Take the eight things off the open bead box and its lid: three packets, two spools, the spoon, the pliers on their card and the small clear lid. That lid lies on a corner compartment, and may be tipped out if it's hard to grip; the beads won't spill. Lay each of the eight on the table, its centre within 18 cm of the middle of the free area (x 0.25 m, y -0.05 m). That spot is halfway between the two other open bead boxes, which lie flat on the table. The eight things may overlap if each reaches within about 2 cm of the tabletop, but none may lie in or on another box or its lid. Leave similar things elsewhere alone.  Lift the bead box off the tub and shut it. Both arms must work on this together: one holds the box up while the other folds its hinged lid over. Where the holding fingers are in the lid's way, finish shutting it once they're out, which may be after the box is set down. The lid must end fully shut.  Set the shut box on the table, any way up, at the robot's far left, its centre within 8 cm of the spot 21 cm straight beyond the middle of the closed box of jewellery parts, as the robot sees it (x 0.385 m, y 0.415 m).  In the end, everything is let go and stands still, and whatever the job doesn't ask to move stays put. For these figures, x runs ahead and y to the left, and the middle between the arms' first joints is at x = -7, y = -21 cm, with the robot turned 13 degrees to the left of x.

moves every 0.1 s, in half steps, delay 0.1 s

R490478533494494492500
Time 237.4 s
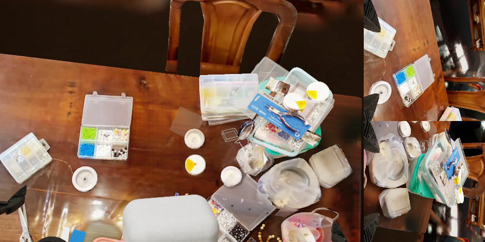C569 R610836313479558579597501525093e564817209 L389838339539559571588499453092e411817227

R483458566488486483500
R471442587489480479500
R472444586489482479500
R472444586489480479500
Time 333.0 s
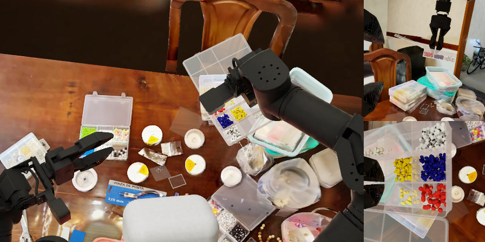C569 R543815384509599514449492586002e587726309 L461805353583524550484597480060e394818247

R412440488509514516499 L580446513523522514500
R411442487507514516499 L580448513523522514500
R414442488507514516499 L580448513523520514500
R415440489509514516499 L582448512522520515500
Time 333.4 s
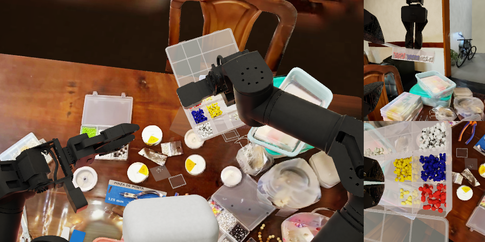C569 R528805381500598518462483591002e583722308 L476795356587525542473596498060e391818265

R412440488508514514499 L581446510523520514500
R444460492504506509499 L549468507515512509500
R475480498 L516490502503504503500e493490523
R496492502
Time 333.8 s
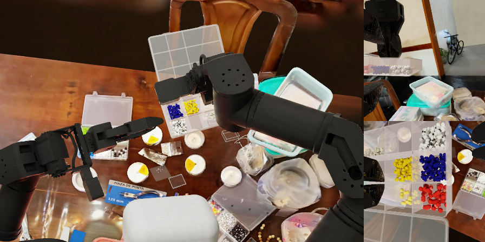C569 R515798379494597522470477593002e579719309 L489787358589527536467593513060e391816281

R496494500
R496494500
R496494500
R496494500
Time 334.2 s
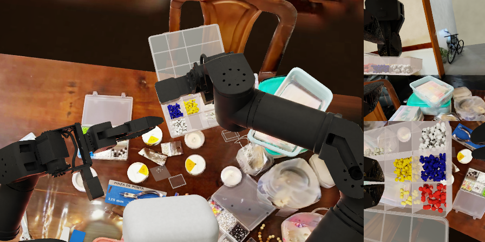C569 R515797379494597522470477593002e579719309 L489787358589527536466593512060e390815281

R497496499
hold
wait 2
L510504507
L518510512
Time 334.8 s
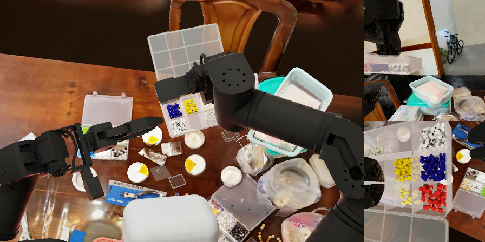C569 R515797379494597522470477593002e579719309 L489787358589528535466593512060e390816281

L522508516502498499500
L524506516
L525506513
L525506513
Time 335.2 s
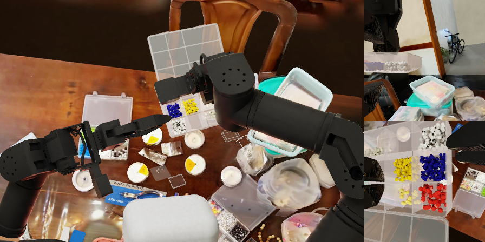C569 R515797379494597522470477593002e579719309 L493790360589527536466593512060e393817283

L527504512
L527504512
L517502508499500498460
L506498504499500498460
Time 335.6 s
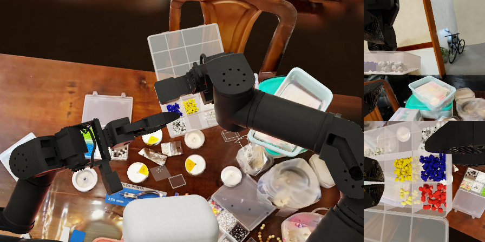C569 R515797379494597522470477593002e579719309 L498791362589527536466593512056e396818286

L499498503502500499460
L499498503502500499467
L499498503502500499467
L499498503500500500467
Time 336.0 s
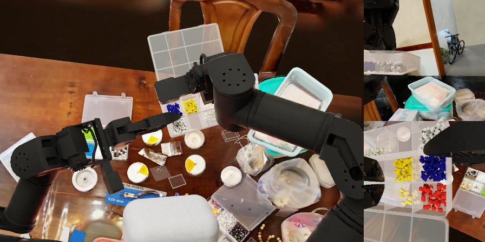C569 R515797379494597522470477593002e579719309 L499791362589527536467594512033e397818286

hold
hold
R500502500500500500514
R500502500500500500514
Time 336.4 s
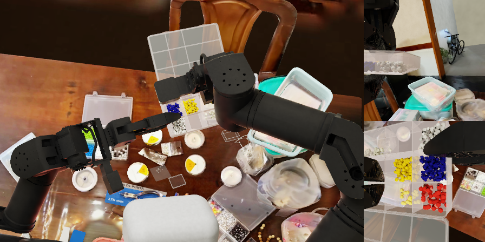C569 R515796379494597522470477593003e579719309 L499791362589527536467594512033e397818286

R500502500500500500511
hold
hold
hold
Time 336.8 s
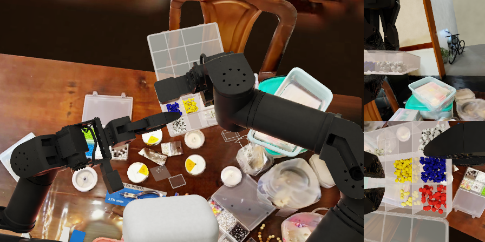C569 R515796379494597522470477593015e579719309 L498791363589527536467594512033e397818287

hold
R501476497 L501484497
R502448495 L501470497
R501428497 L502462499
R501428497 L502466499
R501430497 L502464499
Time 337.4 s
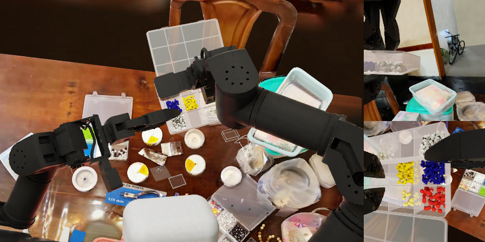C569 R515787378494597522470477593015e579715307 L498786363589527536467594512033e397817289

R501430497 L502464499
R500456500 L500478500
R499482503 L499494498
hold
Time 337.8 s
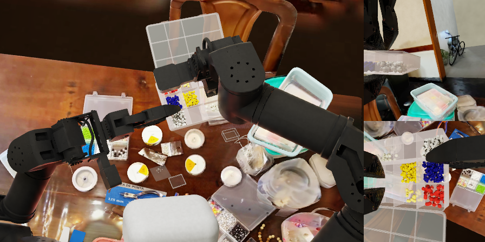C569 R515777377493597522470477593015e579712304 L499780363589527536467594512033e397816292

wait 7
R510498507497498514500 L496502495501500497490
R516494512496496530500 L489504490500502496490
R517496514498500525500 L490506493
R512496512498498525486 L489506494499500498490
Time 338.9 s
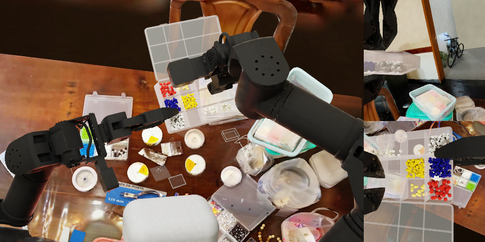C569 R517776379482596521471475592015e585715303 L497781361590525535469594513033e396816290

R511492515495496533486 L485506491500502496490
R518496516497502523491 L490504493
R514500516497500523500 L489506496499500498490
R509496516495494533500 L487504490500502496490
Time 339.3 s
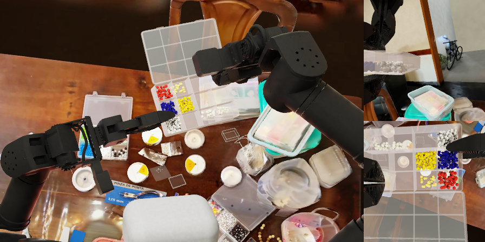C569 R519775381464592518474472592000e593722301 L495782359591523534471595514033e395817287

R525498526494498540500 L486504484499502494490
R519500524495498539500 L485506487498502495490
R514502516497500523500 L492502491
R514502516497500523500 L490502493
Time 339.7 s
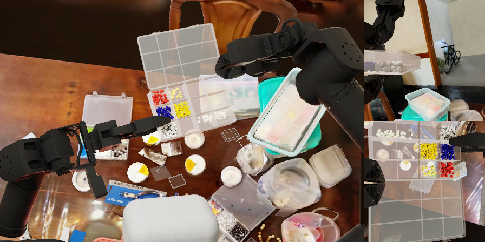C569 R522774385442580514478468592000e599732301 L493782356593520532475596514033e393817283

R510496518497496532500 L488504488500502496490
R519506518496500521500 L492502491
R516504517497500523500 L490504493
R512494517497496534500 L488502488498502496490
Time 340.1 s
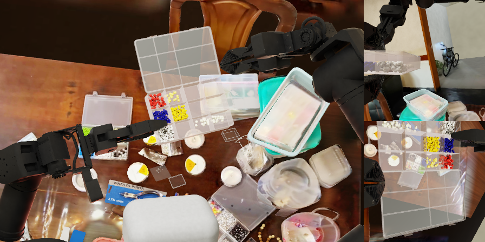C569 R524773388429569511482466592000e601739301 L491783354593518531476596514033e393818280

R521506523493498538500 L491500484499502494490
R515510524493498538500 L491500489499502494490
R506512524495498537500 L494498487
R503516521495496539500 L498494490498502496490
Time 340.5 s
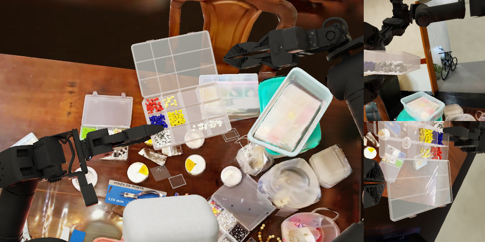C569 R526772392412548507488465593000e600748304 L489782351594515529480597515033e392818277

R497520519495496539500 L503490488499502494490
R495526519495498537500 L506488489499502494490
R492524517495498537500 L506488489500502496490
R492522517495498539500 L507488490500502496490
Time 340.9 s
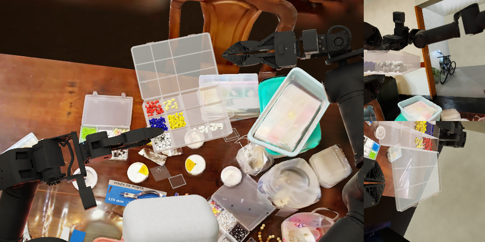C569 R525774395402521503495464593000e595761309 L490780349595512528483597515033e393819275

R484516507496500521500 L514494496499504494490
R476510500 L521498502499504492490
R474496492501502497500 L523502507499502494490
R482502493 L515500504
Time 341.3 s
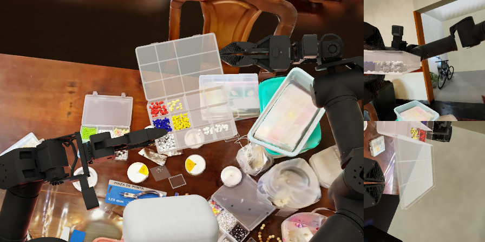C569 R521775397400508503500465594000e591767311 L493780348596508526488598515033e395820276

R490498491495500498500 L508502503497502497490
R492490491489500496500 L506506504492500497490
R496480491488498497500 L504508505488500497490
R500478491488498497500 L502510504487500495490
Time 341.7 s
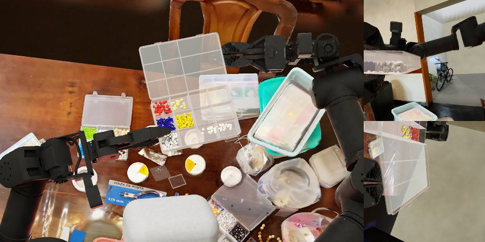C569 R519773395401510503499469595000e594765310 L494780349597507525490599512033e396821276

R503480488489498496500 L499516507486498497490
R506478484489498496500 L499516507486498497490
R506482480489498496500 L500514509488500499490
R506488478489500496500 L498512510488500497490
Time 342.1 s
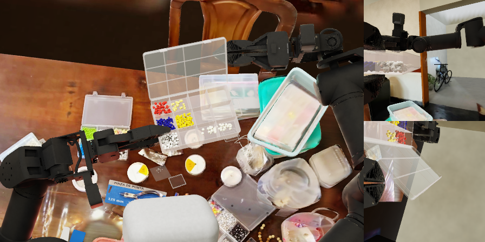C569 R520768393401513501498477597000e597761308 L494782350597506525493600503033e396821275

R507492475488500497500 L497510512488498499490
R506494473488498497500 L497508512488498499490
R506498473489498496500 L497508512488498499490
R507502471490498498500 L497506514488500499490
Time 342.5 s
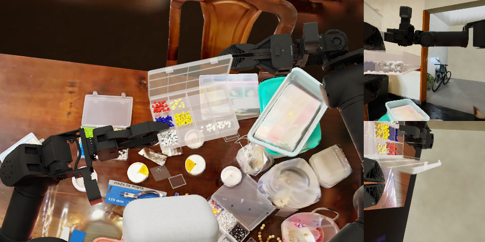C569 R521766388401515499497485599000e601757304 L493783352597506525495600495033e396821275

R508506473490500498500 L499502512488500499490
R506512473489500496500 L499500513490498498490
R506512473489500496500 L499498512490500498490
R506514473490500498500 L499496512490500498490
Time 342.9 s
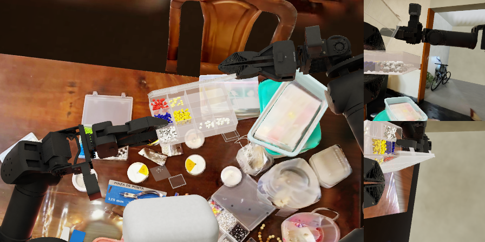C569 R522766383401516498496492600000e605756300 L493783354597507525496599487033e396820276

R507518475490498498500 L499494513492498497490
R505522476489498496500 L500494511492500497490
R505522476489500496500 L500492509492500497490
R506522478492500497500 L498492510493500499490
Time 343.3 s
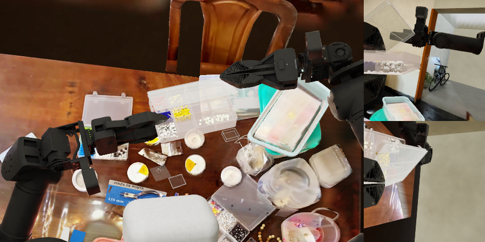C569 R523769378402518496495498600000e607755297 L492782356597507525498598481033e396820277

R503518488 L500494504
R500512496 L502498504
R515484500 L503482501
R530460500 L501464502
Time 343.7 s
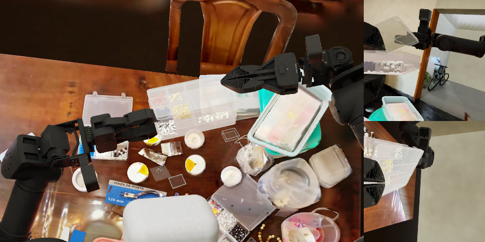C569 R524770376402519495495501600000e608755296 L492781357597507525499598478033e395820279

R544440505500502500540 L502452499
R546436506500502500540 L500454500
R546434506502502499534 L500454500
R546434506502502499516 L500454500
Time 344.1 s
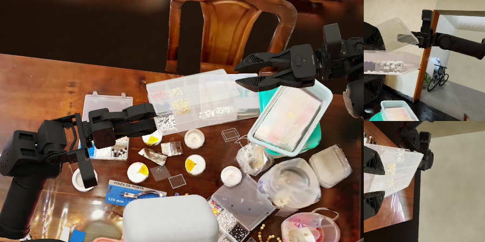C569 R532759376402519495495502600031e609751295 L492773357597507525499598478033e395818282

R528460505501502502506 L500472500
R508484503 L500490500
hold
hold
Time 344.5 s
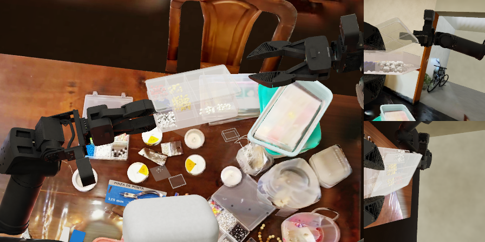C569 R537752377402519496496502600042e609748295 L492768357597507525499598479033e395817285

hold
L497502514497496499490e502502499
L489514549490486493490e507506495
L475532598484470488490e513512490
L456562639477458486490e518516486
L433592667473446483490e523518483
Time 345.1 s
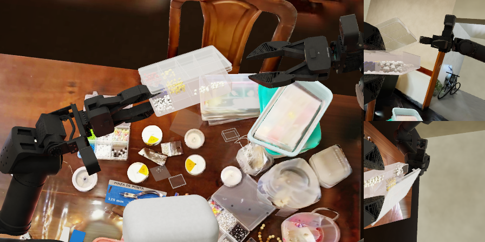C569 R537752376402519495496502600042e609748295 L488772372592504539508596472033e396819284

L406628683471436484490e528522479
L377670678471430489490e533524477
L349702658472424497490e536524473
L330726620475420507490e537522471
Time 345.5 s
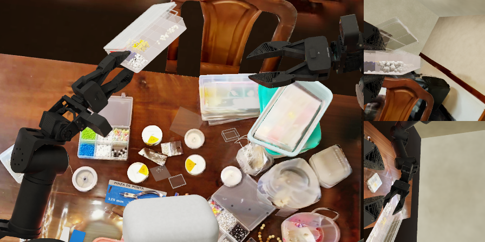C569 R537752376402518495496502600042e609748295 L465800410562506578533588466033e402823280

L323732573480422515490e537522469
L328726525484430524490e538520468
L336706485488438533490e537518471
L354674455491446539490e535516471
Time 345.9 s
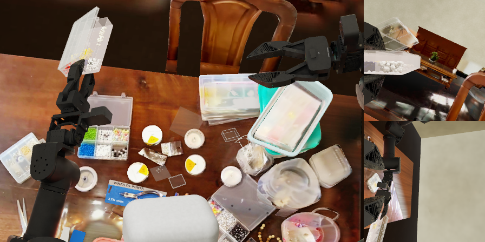C569 R537752376402518495496502600042e609748295 L426844423509520598537590478033e409827275

L380640437494456540490e533512475
L413604431495468539490e529510476
L440574437496478537490e524508481
L463548451499486527490e518506486
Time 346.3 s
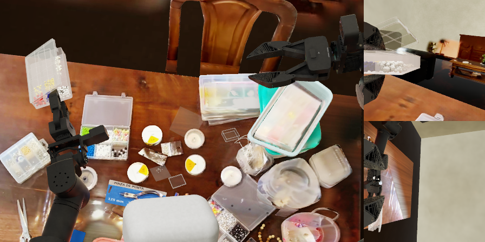C569 R537752376402518495496502600042e609748295 L402868412473520594515598484033e415829270

L483528470498492516490e511504491
L496510486499498507490e505502498
L503500497
hold
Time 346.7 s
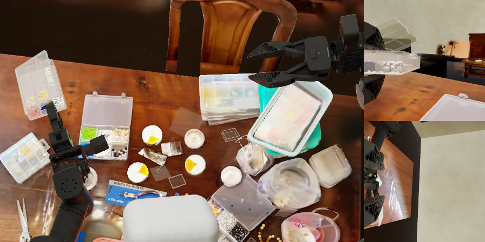C569 R537752376402518495496502600042e609748295 L398874407467518593506598483033e417830268

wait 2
L500508500
L500518500
L500526500
L502524504
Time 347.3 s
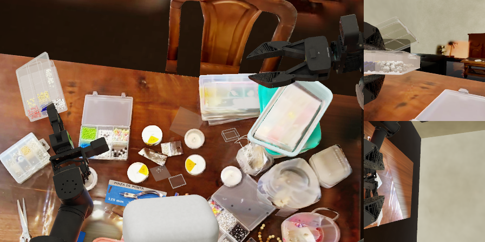C569 R537752376402518495496502600042e609748295 L398876406467517593506598484033e417830269

L502524504e488496518
L501524502e485496520
L502510504501502502514
L502502504500500500506
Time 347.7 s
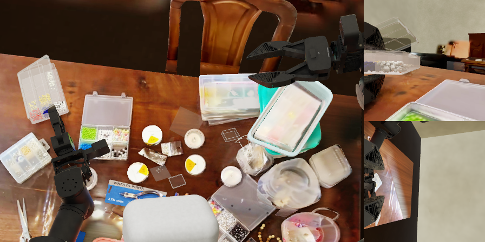C569 R537752376402518496496502600042e609748295 L398880406467517593506599484034e417830271

hold
hold
hold
hold
L502506499490500498500
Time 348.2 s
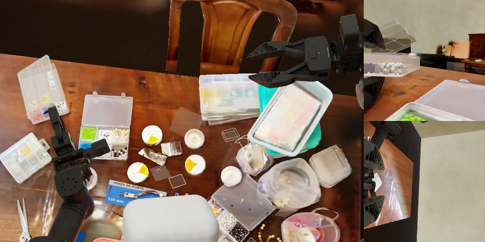C569 R537752376402518496496502600042e609748295 L398880407467517593506599484040e416829272

L500510500482500495500
L502504499482500495504
L499504494482500493500
L503504492482502493500e471492498
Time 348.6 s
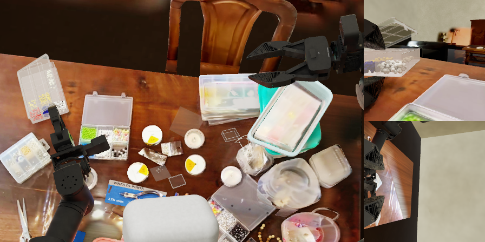C569 R537752376402518496496502600042e609748295 L398882407467530590510596472041e414829271

L501504488482502495500e471492499
L505504487485502496500
L506506484488500497500
L505504482491500500500
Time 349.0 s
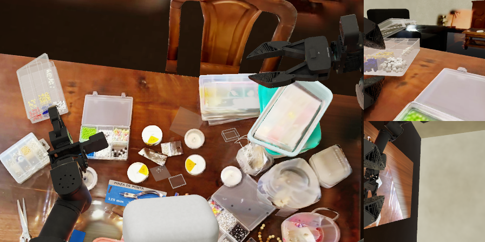C569 R537752376402518496496502600042e609748295 L399884404470542586515591461043e410828270

L508502479493500499500
L508502473
L508502473496500500500
L509502470
